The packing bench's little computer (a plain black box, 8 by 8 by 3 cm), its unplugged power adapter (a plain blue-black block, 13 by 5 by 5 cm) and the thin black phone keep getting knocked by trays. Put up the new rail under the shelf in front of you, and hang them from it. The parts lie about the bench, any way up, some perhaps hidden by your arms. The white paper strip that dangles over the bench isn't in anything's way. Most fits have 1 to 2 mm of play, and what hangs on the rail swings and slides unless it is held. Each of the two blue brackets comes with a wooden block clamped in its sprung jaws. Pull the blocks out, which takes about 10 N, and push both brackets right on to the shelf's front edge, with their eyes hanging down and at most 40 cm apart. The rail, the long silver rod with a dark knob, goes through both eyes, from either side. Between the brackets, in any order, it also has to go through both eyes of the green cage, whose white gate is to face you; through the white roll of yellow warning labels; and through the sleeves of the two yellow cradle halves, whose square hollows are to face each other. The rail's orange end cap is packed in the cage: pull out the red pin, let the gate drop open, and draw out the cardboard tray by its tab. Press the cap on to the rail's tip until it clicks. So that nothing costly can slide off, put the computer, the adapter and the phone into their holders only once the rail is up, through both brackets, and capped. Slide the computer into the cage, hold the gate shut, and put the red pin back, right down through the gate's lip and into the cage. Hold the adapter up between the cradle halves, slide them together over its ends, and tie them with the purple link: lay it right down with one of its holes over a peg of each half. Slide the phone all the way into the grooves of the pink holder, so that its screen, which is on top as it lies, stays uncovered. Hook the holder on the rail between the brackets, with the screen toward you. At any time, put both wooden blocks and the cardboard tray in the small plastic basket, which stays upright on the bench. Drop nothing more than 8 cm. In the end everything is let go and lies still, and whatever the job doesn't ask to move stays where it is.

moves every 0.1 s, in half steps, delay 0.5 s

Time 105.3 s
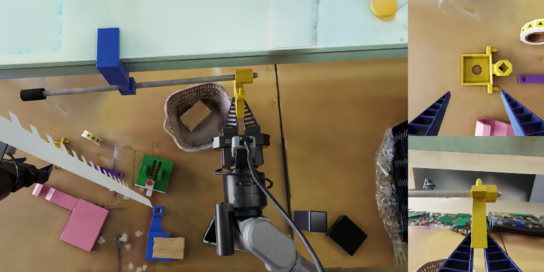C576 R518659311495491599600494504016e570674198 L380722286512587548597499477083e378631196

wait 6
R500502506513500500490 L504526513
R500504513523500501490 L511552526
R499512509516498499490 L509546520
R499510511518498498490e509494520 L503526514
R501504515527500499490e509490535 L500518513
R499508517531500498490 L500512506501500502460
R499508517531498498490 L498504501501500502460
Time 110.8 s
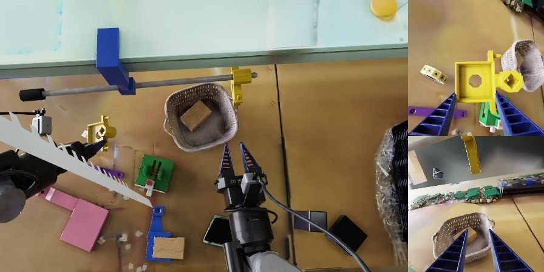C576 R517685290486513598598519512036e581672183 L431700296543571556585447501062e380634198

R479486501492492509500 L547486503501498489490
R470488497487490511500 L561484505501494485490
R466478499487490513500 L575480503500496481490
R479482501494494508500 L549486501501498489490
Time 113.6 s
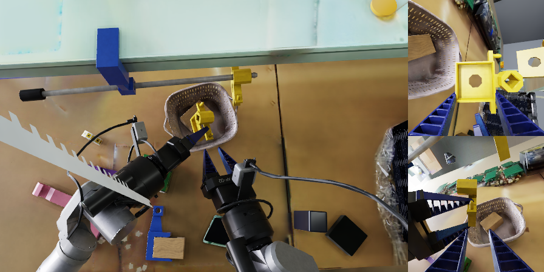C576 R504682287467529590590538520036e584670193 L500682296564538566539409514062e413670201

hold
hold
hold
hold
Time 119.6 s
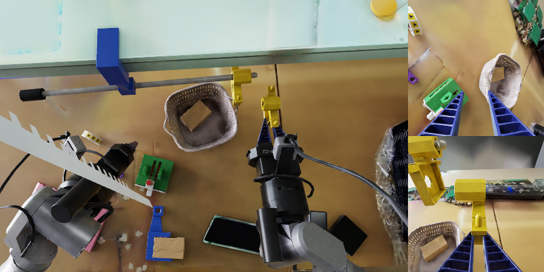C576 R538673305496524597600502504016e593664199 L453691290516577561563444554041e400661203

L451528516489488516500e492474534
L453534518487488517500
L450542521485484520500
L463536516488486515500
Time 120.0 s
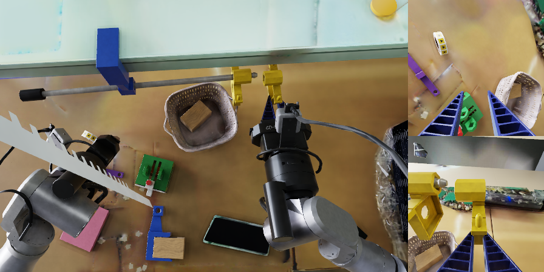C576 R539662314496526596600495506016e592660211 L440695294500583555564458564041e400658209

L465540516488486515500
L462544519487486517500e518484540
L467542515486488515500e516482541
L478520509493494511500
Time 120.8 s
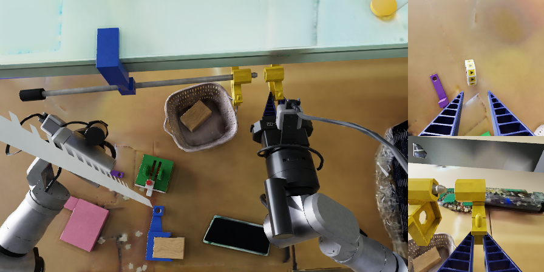C576 R539661314496526596600494506016e592659212 L421710301470588536556486582041e405653223

L489512506496496506500e506486517
L493510504497498503500e501486516
L489506506497498505500
L492508503
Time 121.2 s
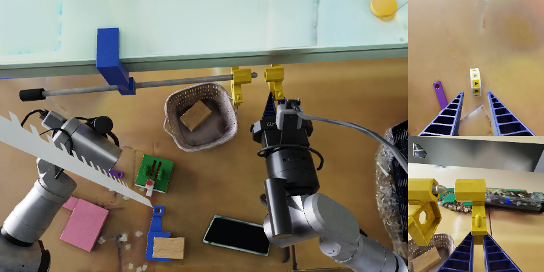C576 R539661314496526596600494506016e592659212 L417715303463588531553493585041e408652228

L495508504499498503500
L495508504497498503500
L495506504497498503500
L497502503
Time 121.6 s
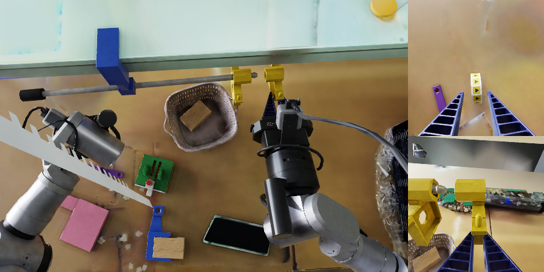C576 R539661314496526596600494506016e592659212 L415717304459587527551497586041e409651231

hold
hold
hold
hold
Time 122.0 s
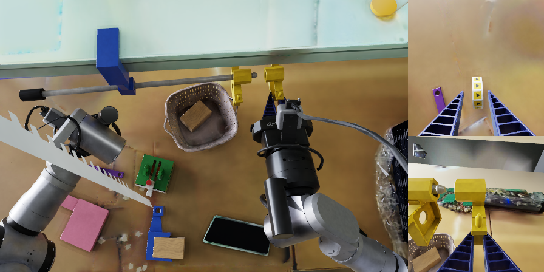C576 R539661314496526596600494506016e592659212 L414719304457587525549499587041e411651232

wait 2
R491500499
R482500497499502503490
R476500497
R477500499
R474502498
R470502497
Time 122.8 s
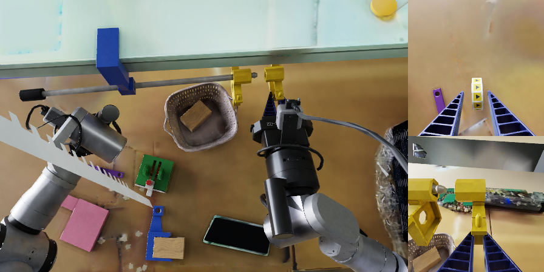C576 R539661314496526596600494505016e592659213 L414719305456587524549500587041e411650232

R466502499
R470502499
R474502498
R485502499
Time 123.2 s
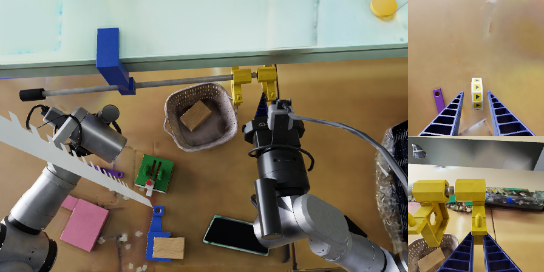C576 R535661314497527596600495504016e588661215 L414719305456587524549500587041e411650232

R489502499
R489500499
R485500499
R487500500
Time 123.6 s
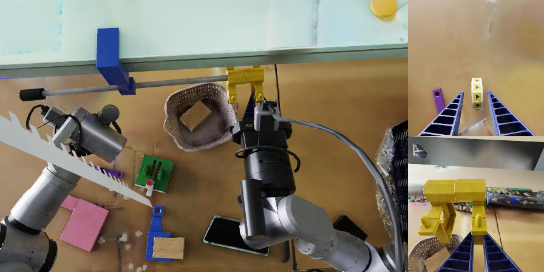C576 R528662314497527596600495504016e583663217 L414719305456587524549500587041e411650232

R487502500
R487502500
R491502499
hold
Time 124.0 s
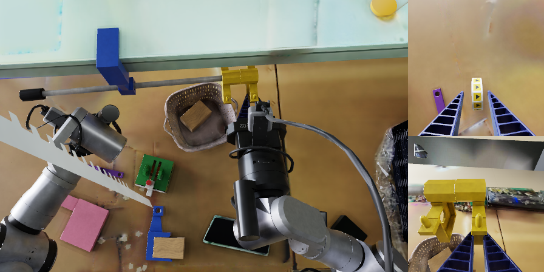C576 R526662314497527596600495505016e580663218 L414719305456587524549500587041e411650232

hold
hold
hold
R500500500500500500516 L488524508500498500500
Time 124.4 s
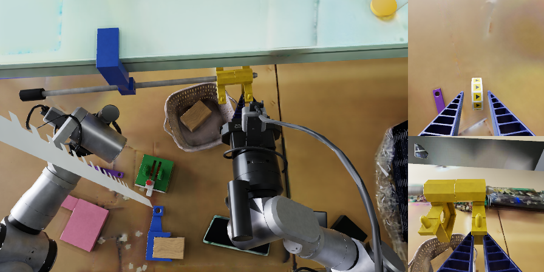C576 R523662313497527596600495505016e578664219 L414719305456587524549500587041e411650232

R500500500500500500516 L476548516
R501492470500500500512 L474544511
R501484445 L483528506
R497484442 L489518506
R498488456 L492514503
R499496479 L496506499500498500460
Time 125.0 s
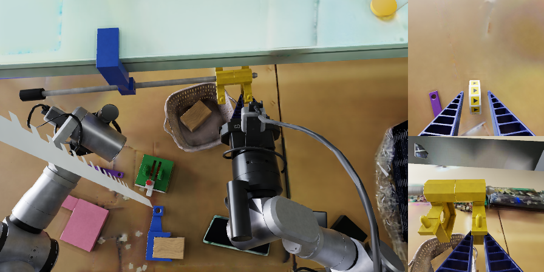C576 R523662313497527596600495505023e578664219 L412722306457587525549499587041e412651233

R500500494 L500502500500498500460
L500500500500498500475
L499500498500500500483
L497500499500500500483
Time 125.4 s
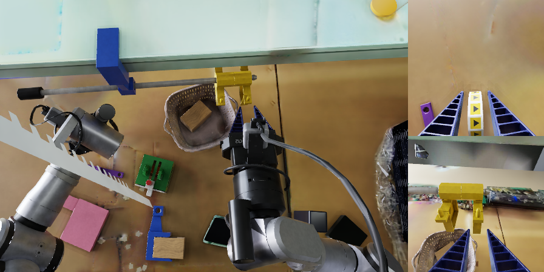C576 R523659304497526596600495504030e578665216 L409728308456587524548500588041e414652233

L497500499500500500483
L497486497
L499474496
L499476498
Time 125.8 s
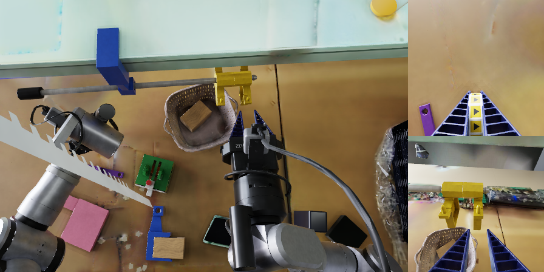C576 R523659303497527596600495504030e578666216 L409729308456587524548500588018e415652234

L501480496
L500482494
Re493508492 L501484496
Re492508490 L498488494
L498490494
L498490494
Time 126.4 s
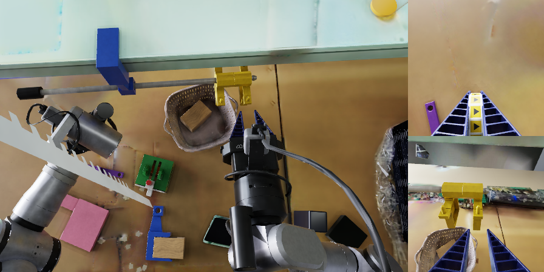C576 R524659303497527596600495505030e578666215 L409725307456586524548500588018e413651233

L499490496
L499490496
L499492496
L499496498
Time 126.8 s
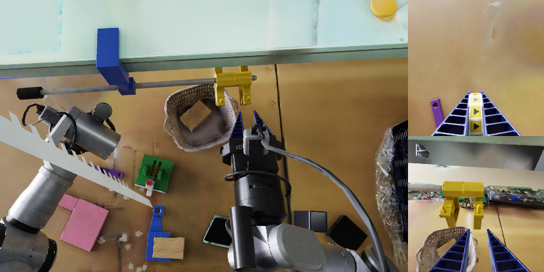C576 R523659302497527596600495505030e578666214 L409722306456586524548500588018e411650233

hold
hold
hold
R500508494499496509540 L529492492499504492490
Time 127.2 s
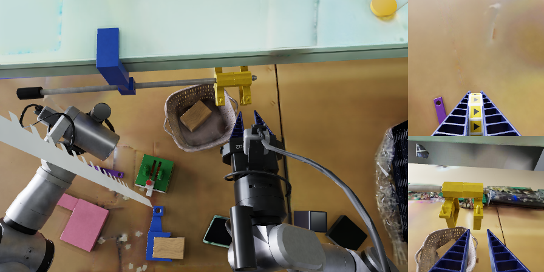C576 R523659302497527596600495505030e577667214 L409720306456586524548500588018e410650232

R500518487498494520540 L558484485499510484490
R503524484495494523527 L565482487498514482490
R503524482495494523516 L563482485498514482490
R504522482495494523510 L565480485498514482490
R502526480494494521505 L563482485498514482490
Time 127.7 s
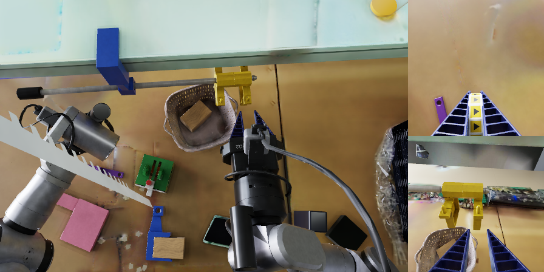C576 R523659302496527596600497505037e578667213 L410720305457587524549500587018e410650232

R504524480494496521500 L565482485498514482490e485488499
R503528476491494522500 L566482482498514482490e485486501
R503526476491494522500 L561482488499516484490
R504526475491494522500 L565484487498514482490
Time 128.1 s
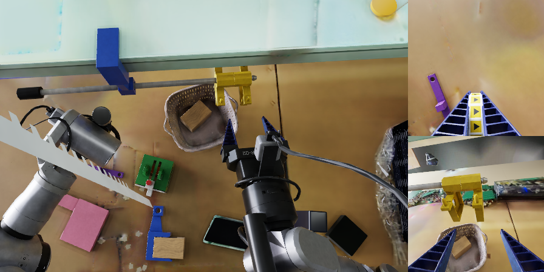C576 R523663299486527595599514510077e584667205 L424716302472592526556494583018e408650230

R502528474490494520500 L567482486499514479490
R504526475489496518500e519490456 L567484486500514481490
R497526473488496521500 L565486487498514482490e497494505
R497528472489496523500 L571486485497516480490e498492507
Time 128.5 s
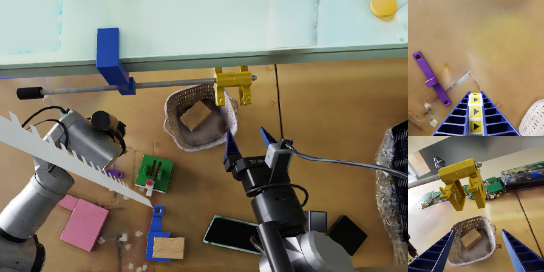C576 R523668295477529593594531513079e590666196 L437713298487596526563488577018e406649230

R495528472489494518500 L561484486499514484490
R491532472487494517500 L565486485498514482490
R482530470485496520500 L569484485497514480490
R480530471485496520500 L563484487498514482490
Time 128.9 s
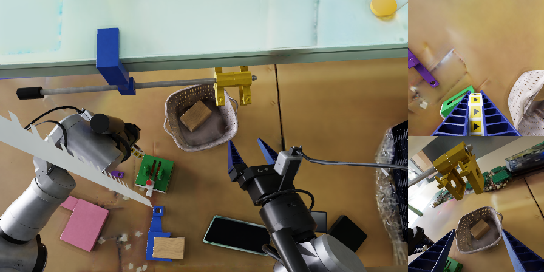C576 R523673289469531590588546515079e595663187 L451710295504597525568479570018e407650230

R471530470484496520500 L565484487498514482490
R466532467483496518500 L569484485497514480490
R464528468485494518500 L563486487498512482490
R464530468483494518500 L561486488498512482490
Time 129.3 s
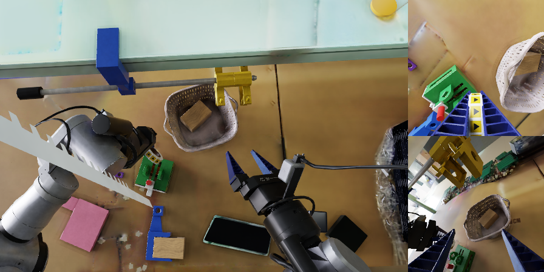C576 R520678283460533585579560514079e598661181 L465707291520596521572471563018e408650230

R462532468483496518500 L563486487498514482490
R465530470484496516500 L558488489499512484490
R478520480489496510500 L534492495499506490490
R494510494 L528494495499504492490
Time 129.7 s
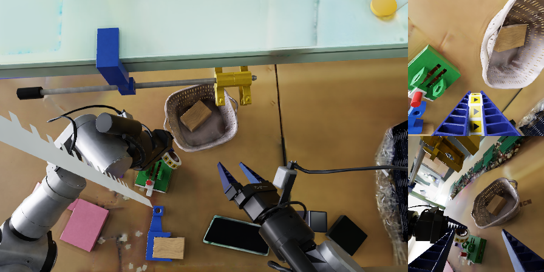C576 R514683277452535580569572509079e597661177 L479704288535592517573462556018e411652231

R499506498e494504496 L530494494499506490490
R499504498e494504494 L530494494499506490490
L522496497499504492490
L520494497500504494490
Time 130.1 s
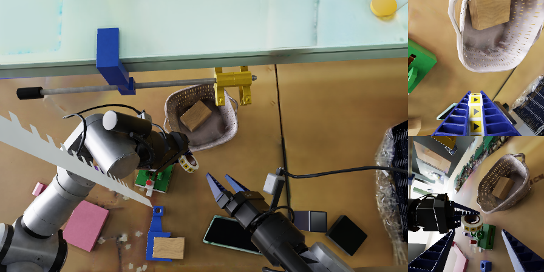C576 R506688271445537575559581504079e596662176 L491702285547588512573454550018e415654232

L515496499499504496490
L512498498
L510498499499502496490
L512498498
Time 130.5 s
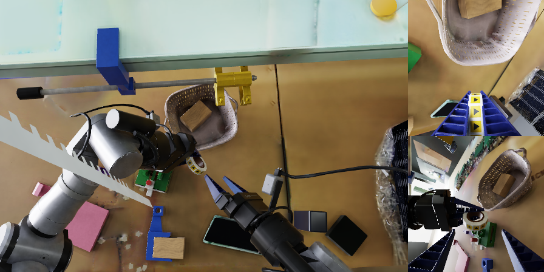C576 R506688271444537574558581503079e596662175 L497700284553585509572450548018e417655232

L510498499499502498490
L510498499501502496490
L508500499
hold
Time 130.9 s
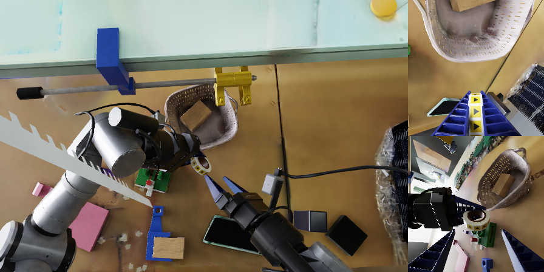C576 R506688271444537574558581503079e596662175 L499700283555583508572448546018e418655233

hold
hold
hold
R482512523501504497500
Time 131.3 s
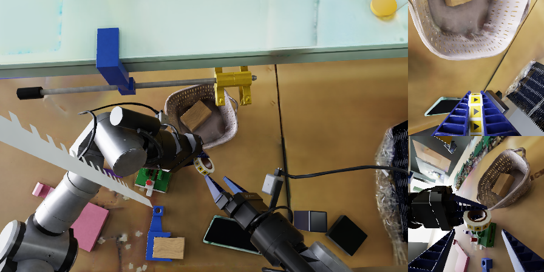C576 R506688271444537574558581503079e595662175 L502699283557582507571446545018e419655233

R466524543503506495500
R468518532
R478514524
R480514528
R485508518502500499460
R493502504502500499460
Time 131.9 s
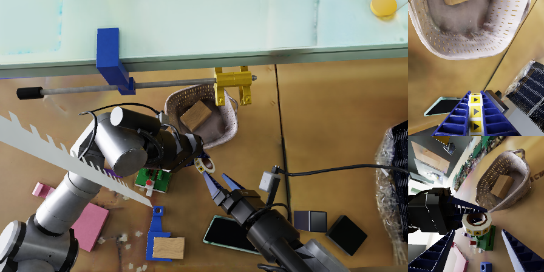C576 R504690274446538575559580502079e592665177 L502699283558581506571446545018e419656233

R497500499500500500460
R499502498500500500460
R499502498500498500460
R499502498500498500460
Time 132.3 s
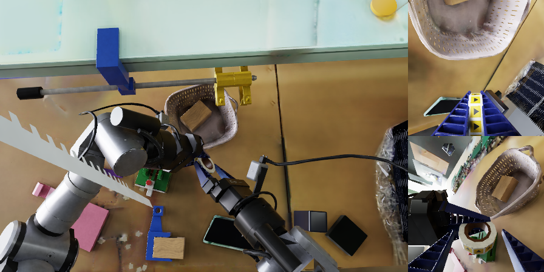C576 R499693280447538576560580502072e586669182 L502699283558581506571446545018e419656233

L499500498500500500518
L499500498500500500518
L500500500500500500514
hold
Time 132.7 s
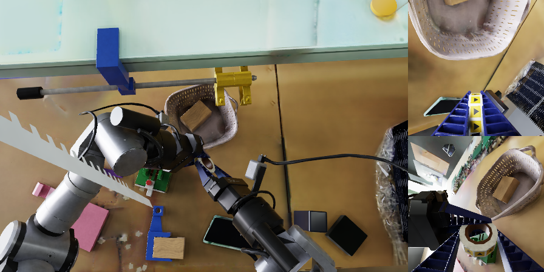C576 R499693280447537576560580502058e585670182 L502699283558581506571446545018e419656233

hold
hold
hold
L482476497
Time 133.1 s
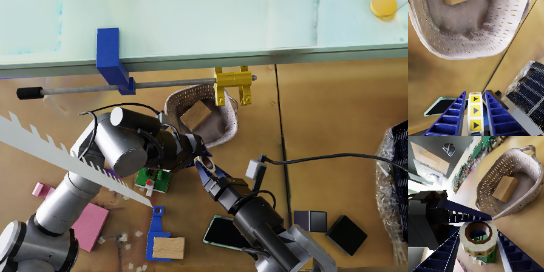C576 R499693280447537576560580502058e586669182 L502699283558581506571446545034e419656233

L467458496
L468454500
L485474499
L487478498
L484478497
L483478499
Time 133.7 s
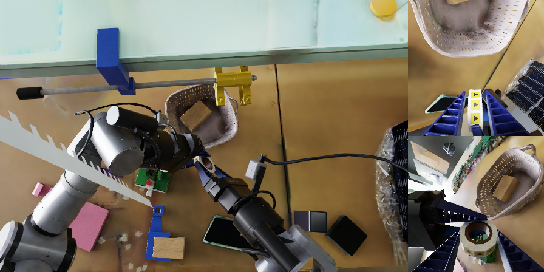C576 R499693280447537576560580503058e586669182 L500696282558581506571446546034e418655233

L487482498
L489484499
L491486499
L493488498
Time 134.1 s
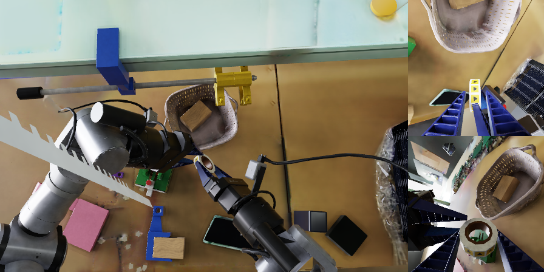C576 R499693280447537576560580503058e586669182 L496691282558581506571446546034e415652233

L493490498
L493492498
L494492500
L496492499
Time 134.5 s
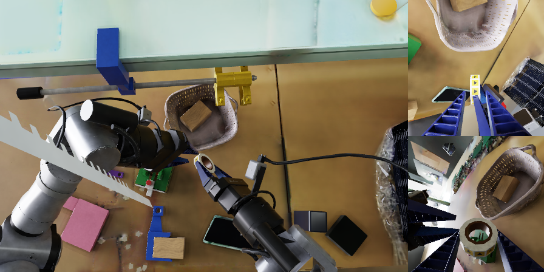C576 R499693280447537576560580503058e586669182 L493687282558581506571446545034e413651233

L497494499
Le492490503
Le492490503
hold
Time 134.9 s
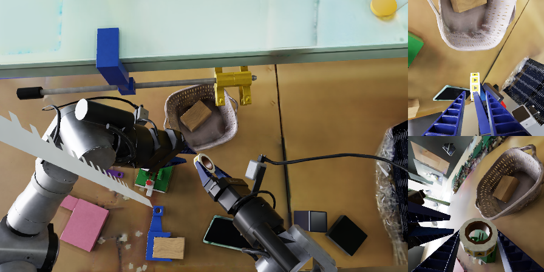C576 R499693280447537576560580503058e586669182 L492685282558581506571446545034e412650233

hold
hold
hold
hold
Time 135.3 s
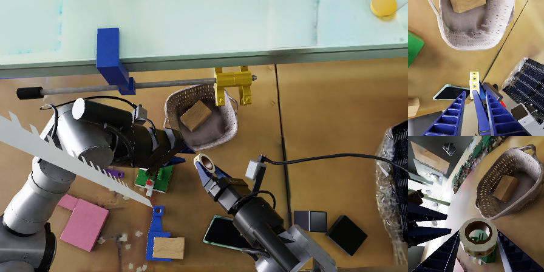C576 R499693280447537576560580503058e586669182 L491684282558581507571446546034e411649233

R527488510499504504490 L478508497506508506540
R552476518497508509490 L458518493511514513540
R565468525499510509490 L448522490511516515533
R563468525499510509490 L450522489513516515536
R565468525499510509490 L449524492514516516527
R565468525499510511490 L450524489511518515512
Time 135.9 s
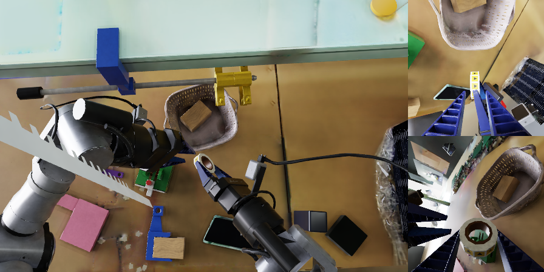C576 R500693280447537576559580502058e587669182 L491685282557582507572446544041e410649233

R561464526497510511490 L456524489511516515500
R558464529497512511490 L461526490512516517500e475484487
R556460530499512511490e518484496 L463526489511518515500e475484487
R552458531498512513490 L465528491511516515500
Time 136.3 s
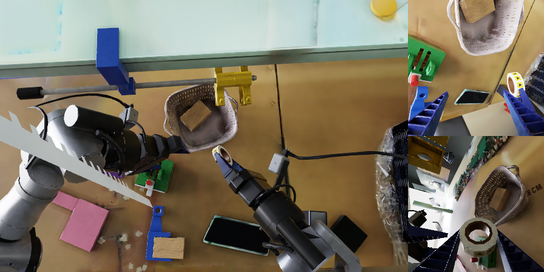C576 R512688285449535578553584497058e594664182 L481688280549587509582451530096e405647231

R548452537499514515490 L471532489511516515500
R546452537497514516490 L475532489511518515500
R540450539497514516490 L477532489512516517500
R535448543497516516490 L482534489512516517500
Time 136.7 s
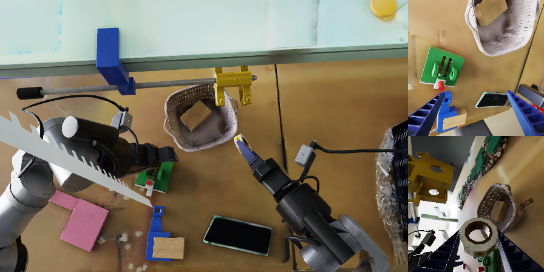C576 R524681290452533581545589491058e601659182 L472693278540591511590458514103e400644228

R532448544497516516490 L484534489509518516500
R518448549497516516490 L486538490510516518500
R505448553497516518490 L491542492510516518500
R500450551497514518490e456532551 L497538492508516516500
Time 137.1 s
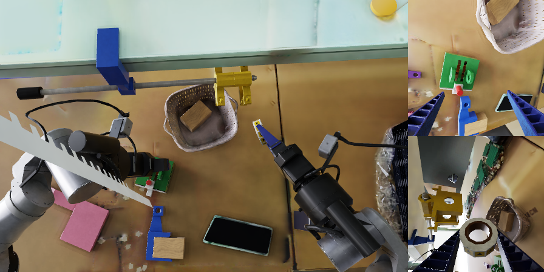C576 R533672297456530585533593485058e603657183 L466700277531594515595468500103e397643226

R502470531499510509490e470520531 L499522496503508509500
R497478524499508509490 L503520497503506508500
R492480526499508509490 L503524501504508511500
R490480527498506507490 L503524497501508510500
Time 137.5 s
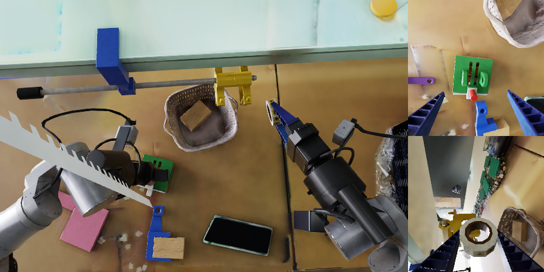C576 R538663305462528588522595479058e601658189 L462706276522595520597480488103e397644224

R492484520498504507490 L502518499503506508500
R495488516499504504490 L500516500502504506500
R496492514499504503490 L500512500502502506500
R497492511499504503490 L501510502502502506500
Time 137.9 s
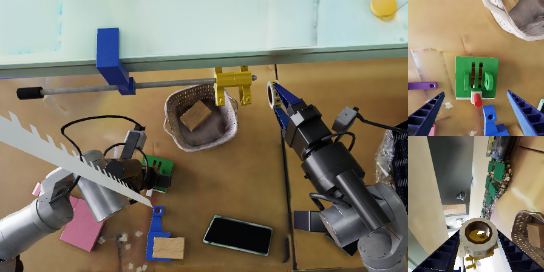C576 R537655313467526591510597476058e594663197 L462712275514596523597490479103e399646225

R499494509499504504490 L502508499
R499496509 L500508500499502503500
R499496509 L498508501501502504500
R499494509499502503490 L499508503
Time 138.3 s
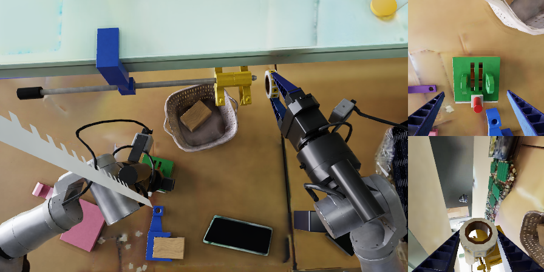C576 R536652317469526592506597475058e590664202 L462716275510596524597496475103e401648226

R498496507e482508508 L502508499499502503500
R499498504e487506504 L500504500
hold
hold
